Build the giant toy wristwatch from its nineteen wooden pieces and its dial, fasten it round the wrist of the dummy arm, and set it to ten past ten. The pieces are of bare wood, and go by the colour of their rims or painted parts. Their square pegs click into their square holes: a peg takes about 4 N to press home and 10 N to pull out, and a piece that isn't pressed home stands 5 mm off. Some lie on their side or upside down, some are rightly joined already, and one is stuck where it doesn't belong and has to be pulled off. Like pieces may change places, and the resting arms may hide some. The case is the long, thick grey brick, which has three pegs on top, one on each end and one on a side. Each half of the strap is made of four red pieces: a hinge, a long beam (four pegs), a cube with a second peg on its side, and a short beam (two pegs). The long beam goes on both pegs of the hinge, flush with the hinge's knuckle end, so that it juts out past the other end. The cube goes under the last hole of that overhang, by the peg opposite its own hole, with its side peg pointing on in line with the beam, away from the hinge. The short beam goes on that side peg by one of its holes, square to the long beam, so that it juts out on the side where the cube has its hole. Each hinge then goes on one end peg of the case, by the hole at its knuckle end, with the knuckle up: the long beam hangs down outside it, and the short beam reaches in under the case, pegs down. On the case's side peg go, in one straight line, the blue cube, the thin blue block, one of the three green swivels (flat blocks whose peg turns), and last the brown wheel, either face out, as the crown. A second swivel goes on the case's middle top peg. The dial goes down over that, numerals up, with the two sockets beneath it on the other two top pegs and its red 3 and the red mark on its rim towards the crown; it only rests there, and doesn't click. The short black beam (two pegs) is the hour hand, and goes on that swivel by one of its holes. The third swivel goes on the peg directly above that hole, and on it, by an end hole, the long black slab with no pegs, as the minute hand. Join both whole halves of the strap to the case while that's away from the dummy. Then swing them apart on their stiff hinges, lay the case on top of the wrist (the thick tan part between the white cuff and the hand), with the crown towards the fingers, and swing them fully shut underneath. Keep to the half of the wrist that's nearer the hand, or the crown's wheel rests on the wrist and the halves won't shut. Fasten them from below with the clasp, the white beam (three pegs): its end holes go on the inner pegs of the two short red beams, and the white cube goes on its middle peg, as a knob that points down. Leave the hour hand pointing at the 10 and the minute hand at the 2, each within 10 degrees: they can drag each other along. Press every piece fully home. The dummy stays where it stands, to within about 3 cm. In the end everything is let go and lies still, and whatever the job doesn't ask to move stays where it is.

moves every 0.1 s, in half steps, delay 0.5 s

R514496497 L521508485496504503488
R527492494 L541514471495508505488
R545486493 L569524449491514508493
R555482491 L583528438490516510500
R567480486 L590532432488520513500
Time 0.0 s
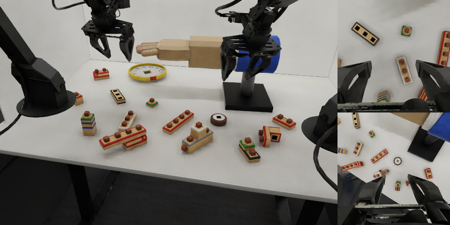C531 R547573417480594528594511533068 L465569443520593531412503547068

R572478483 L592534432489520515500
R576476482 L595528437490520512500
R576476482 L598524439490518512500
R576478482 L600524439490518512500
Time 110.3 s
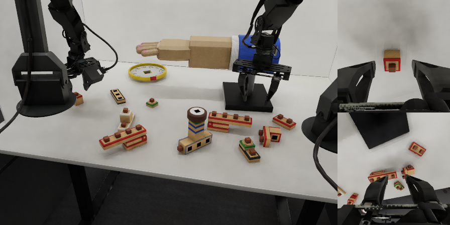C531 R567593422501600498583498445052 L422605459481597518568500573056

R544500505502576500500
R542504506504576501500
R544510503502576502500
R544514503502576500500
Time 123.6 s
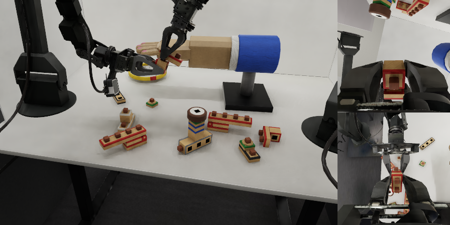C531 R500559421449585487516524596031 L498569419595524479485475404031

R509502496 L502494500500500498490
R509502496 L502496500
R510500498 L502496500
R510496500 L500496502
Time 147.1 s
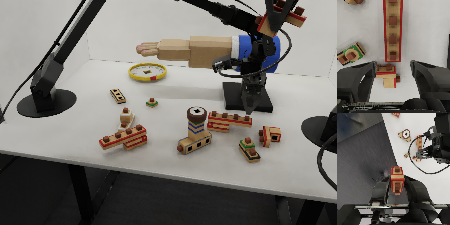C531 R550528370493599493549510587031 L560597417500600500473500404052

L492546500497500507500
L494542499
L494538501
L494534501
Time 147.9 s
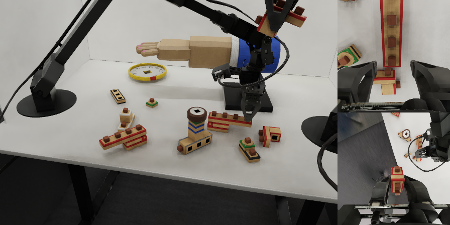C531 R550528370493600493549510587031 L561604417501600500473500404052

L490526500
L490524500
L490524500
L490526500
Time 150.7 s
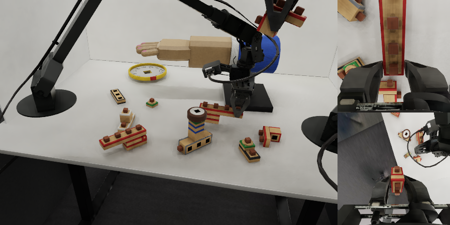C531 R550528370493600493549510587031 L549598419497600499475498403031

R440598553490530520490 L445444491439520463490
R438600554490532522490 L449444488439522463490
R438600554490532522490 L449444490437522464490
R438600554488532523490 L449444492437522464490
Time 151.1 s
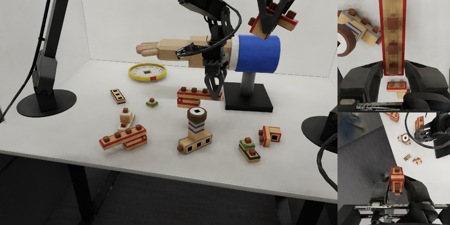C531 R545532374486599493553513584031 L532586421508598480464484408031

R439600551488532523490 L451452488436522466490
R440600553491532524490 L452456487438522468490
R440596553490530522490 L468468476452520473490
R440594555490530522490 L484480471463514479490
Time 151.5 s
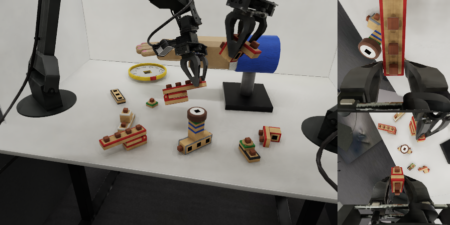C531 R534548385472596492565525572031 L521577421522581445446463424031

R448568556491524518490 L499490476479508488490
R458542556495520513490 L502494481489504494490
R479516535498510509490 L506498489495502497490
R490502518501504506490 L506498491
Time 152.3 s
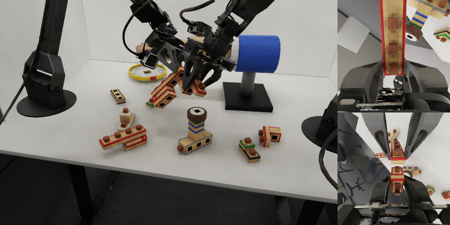C531 R515575404449586496575547546031 L510569417526544414426452453031

R500494500 L503500495
R500496500
R500494500
R500496500
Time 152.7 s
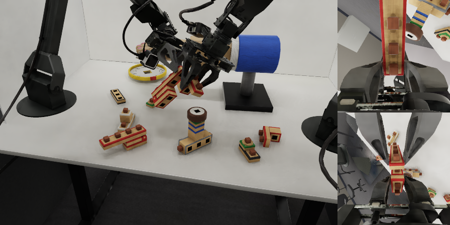C531 R514575405448585496575548545031 L511569417526543414426452453031

hold
hold
hold
hold
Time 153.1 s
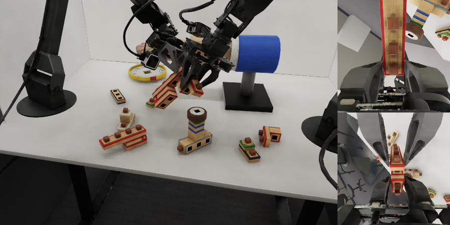C531 R514575405448585496575548546031 L511569416526543413425452454031

R502498498
R502496498
R502496500
R500498500
hold
R501500504
R499498504
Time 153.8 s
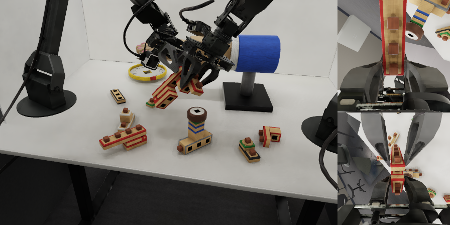C531 R514574405447585497575548546031 L511569416526543413425452454031

R499496506
R499498506
R499500504
R497502505
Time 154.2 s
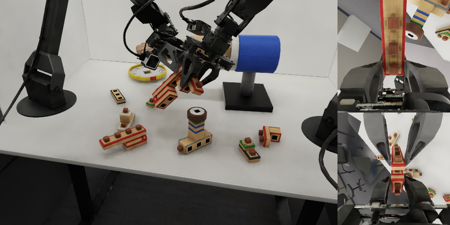C531 R514574404447585496574548547031 L511569416526543413425452454031

R497506505
R499504506
R504502507
R503498505
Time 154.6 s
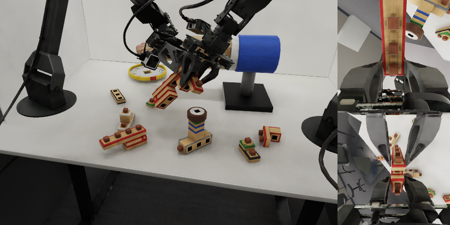C531 R514573405447585497574548547031 L511569416526543413425452454031

R503494504
R497494505
R493496504
R493500507
R496502509
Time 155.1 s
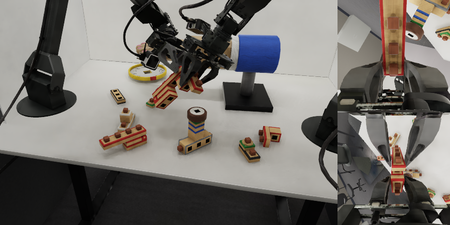C531 R514573405447585496574548547031 L511569416526543413425452454031

R496500509
R497500507
R497500507
R497500507
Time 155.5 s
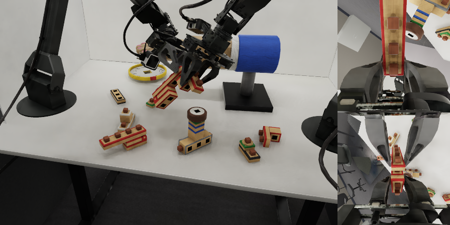C531 R514573405448585496575548546031 L511569416526543413425452454031

R497500505
R497500507
R497498507
R497500505
R497498505
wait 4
R501502494
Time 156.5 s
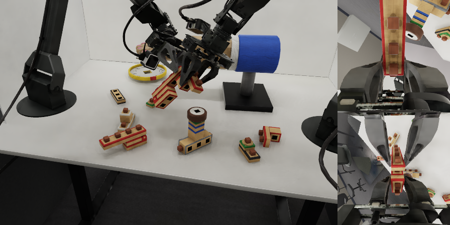C531 R514573406448585496575548546031 L511569416526543413426452454031

R501502496
R504504489
R505506485
R503508487500502500490
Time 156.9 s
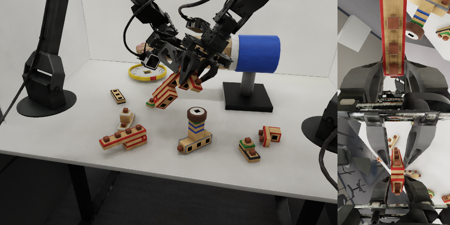C531 R514573407448585497575547546031 L511569416526543413425452454031

R504508489500502502490
R502506491
R502506489
R504504491
R503504493
R503502493
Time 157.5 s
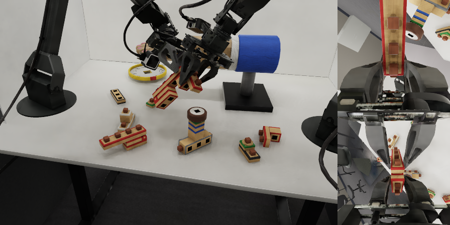C531 R514573407447585498575548545031 L511569416526543413425452454031

R505504493
R503504493
R503502495
R503502495
R500500498
R502504500
R501506504
R503502504
R504498501
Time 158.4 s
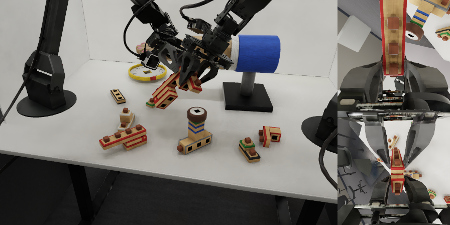C531 R514573406446584498575549545031 L511569416526543413425452454031

R502496502
R496494501
R493496504
R491502504
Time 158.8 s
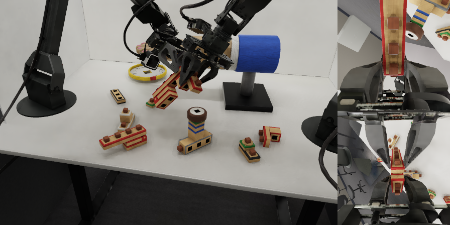C531 R514573406446584498575548546031 L511569416526543413425452454031

R495502505
R499504506
R499500504
R498500502
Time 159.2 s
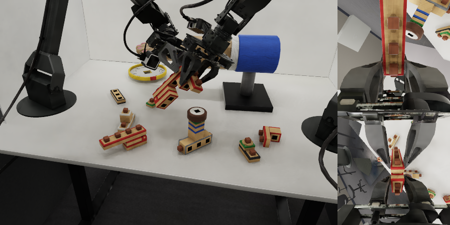C531 R514573406447585498575549545031 L511569416526543413425452454031

hold
hold
hold
hold
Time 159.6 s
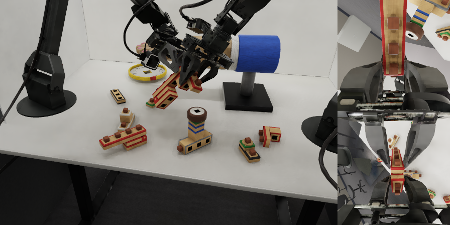C531 R514573407447585498575548546031 L511569416526543413425452454031

hold
hold
R499498504
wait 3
R498494509 L501500496498502500490
R495488515502502502490 L500502492
R495484524504502501490 L501504487498504502490
R494478530509502502490 L503506483498506502490
R495476534507504503490 L504506479496506503490
R494472538505506505490 L505506476496508503490
R493474536506508507490 L507508474496508503490
R493474534508512509490 L509508474498508502490
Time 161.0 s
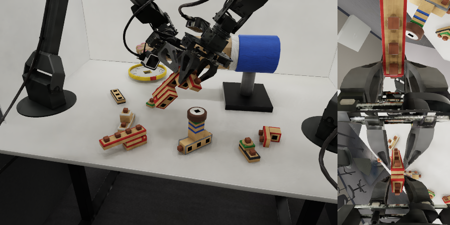C531 R513572408447585497575548546031 L511569416526543413425452454031

R495476534512512510490 L508510472498510502490
R495476534514512509490 L509508474498510502490
R497476533512510508490 L510508471498510502490
R498476531507508507490 L512508469498510502490
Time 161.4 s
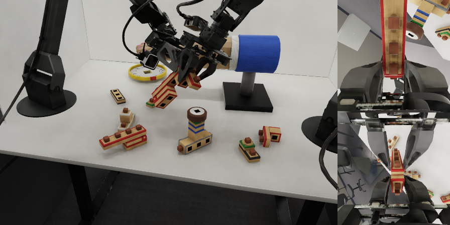C531 R513572408448585496575548546031 L510569417526542413426451454031

R500482520505506505490 L511506475498508502490
R502488512503504505490 L510506480500506502490
R505494503501504504490 L511504483
R504496501 L509504484
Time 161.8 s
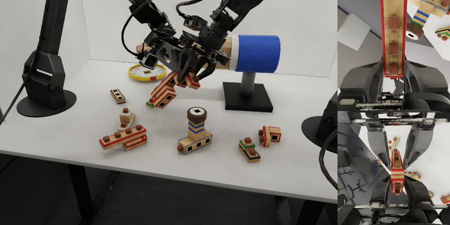C531 R512572409448585497575547547031 L510569417527542413426451454031

R504496497500504502490 L509504486500504500490
R507500494 L508502490
R507502493500502502490 L509502492
R507504486498500500490 L507502493
R506502489 L505500497
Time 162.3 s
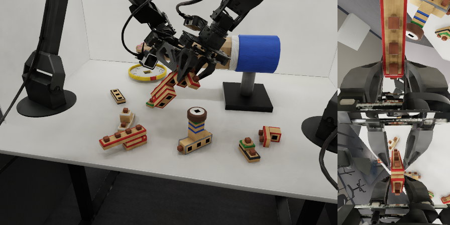C531 R512572409448585497575548546031 L510569417526542413426451454031

R506502489 L507500496
R507506484 L505500497
R507504484 L505500497
R507504486 L506500499
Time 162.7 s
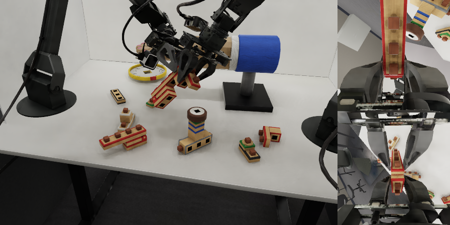C531 R513572408447585497575548546031 L510569417526542413426451454031

R506504489 L504498501
R504504489
R506504491
R505504493
R503504493
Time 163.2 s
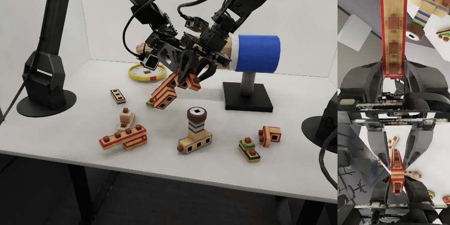C531 R513572408447585497575548545031 L511569416525542413426451455031

R503502493
R503504495 L499498504
R502502498
R502502498
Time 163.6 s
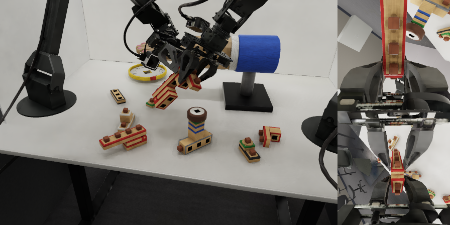C531 R513572407447585498575548545031 L511569416524542413425451455031

R499502496
R500502498
R499502496
R499502496
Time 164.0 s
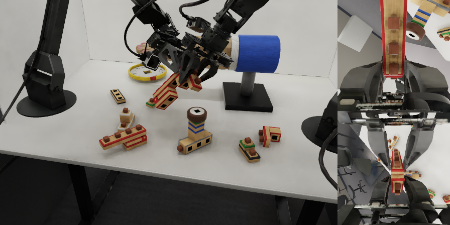C531 R514572407447585498575548545031 L511569415524542413425451456031

R501504496
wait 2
R500500500500500500522
R500502498500500500522
R500502500500500500519
R499498504
R499496506 L501502494
R499496506 L501502494
R499498506 L501502494
R513476505 L501502494
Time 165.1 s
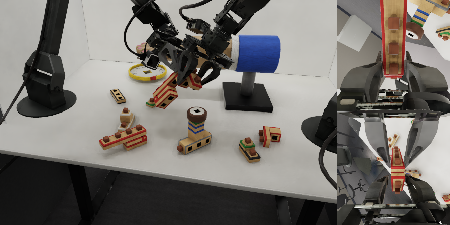C531 R514573406447585496575548546051 L511569417526542413425451454031

R527454505 L501502496
R559436510499508496500
R581430516500516490500
R595458517498526482515
R599490514497530476515
R600520512494532473509 L502482512502498500490
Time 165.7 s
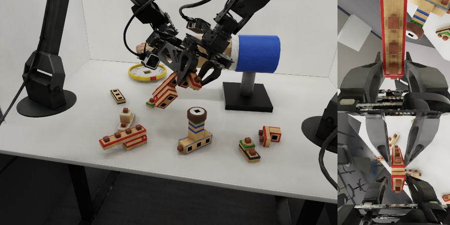C531 R515571405448585495574548546052 L511569416525542413425451455031

R601540506492534471500 L505462524504496499490
R601554504492536471500 L487464535518490498490
R601562504492536471500 L464474544532484496490
R601572504492536471500 L442494545540480496490
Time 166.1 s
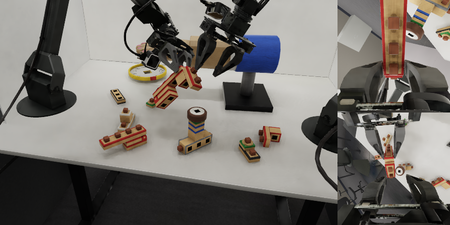C531 R530563407455589500584542535065 L511569416525542413425451455031

R603578505492536471500 L430510539542480497490
R601590504492534471500 L427520533543484499490
R598598502490534471500 L425522532545486501490
R590604502492532473500 L421524533546488503490
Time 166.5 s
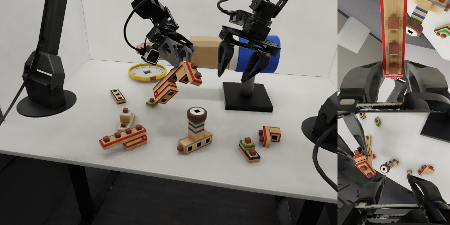C531 R547571408471596504595528515066 L510565420528549417426456449031

R584606499493528477500 L419526533544490507490
R558592496494518483500 L417528533545494511490
R536574497496512491500 L415530534544496513490
R519546494497506495500 L409532533542500516490
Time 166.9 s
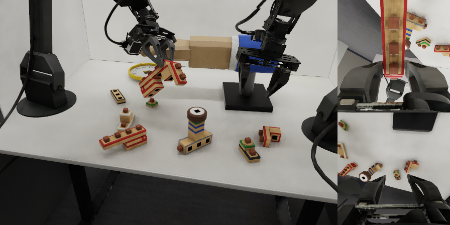C531 R563585410489599504599512494066 L498568426536568435432472433031

R511522494 L407532535542502518490
R509510492 L397534537539504521490
R507506493 L390538541537508521490
R506506491 L380540543524506518490
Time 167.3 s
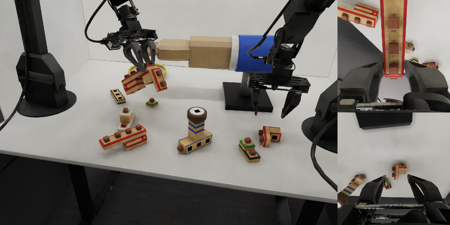C531 R573601410500600502598501481066 L484573431534584457435488425031

R506506491 L376542544515502511490
R505504495 L372544543507500507490
R504502497 L372548541
L375550538
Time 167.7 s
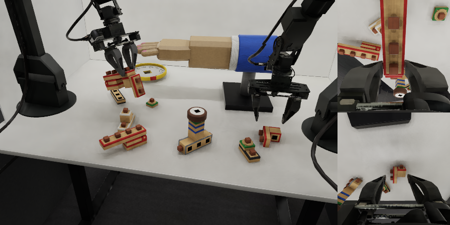C531 R574603410500600502598500481066 L468579436523595478433499425031

L382552541
L414558536
L442564524
L473544516
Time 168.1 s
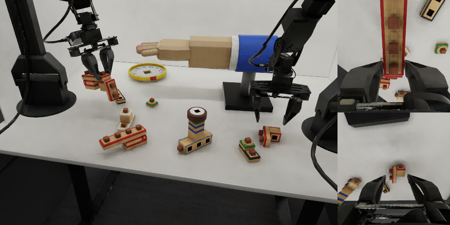C531 R575604410501600501598499480066 L447586443519597484432501427031

L484522511
L487508509
L489504508
L489504508
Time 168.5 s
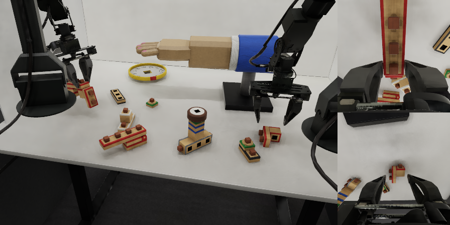C531 R575604409501600501598499480066 L432595448519597484433500426031

L491502508
L493502506
L496500503
hold
